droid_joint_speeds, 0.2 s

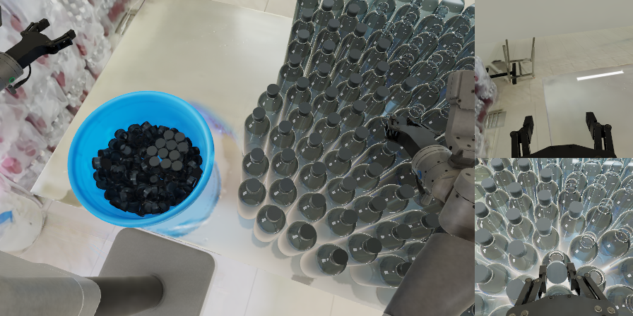R joints 127 85 -125 -69 72 37 34, 528 -583 263, 78 13 -61, 16 -99 0, 27. L joints -12 11 -2 -117 -13 52 -4, 574 222 231, 97 -15 -21, -15 -99 0, 72. Camera 169 -362 799, 34 12 -93, 29 -96 -1

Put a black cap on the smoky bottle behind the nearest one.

[-0.06, -0.07, -0.03, 0.06, 0.09, -0.07, -0.03, 0.80, 0.00, 0.00, 0.00, 0.00, 0.00, 0.00, 0.00, 0.00]
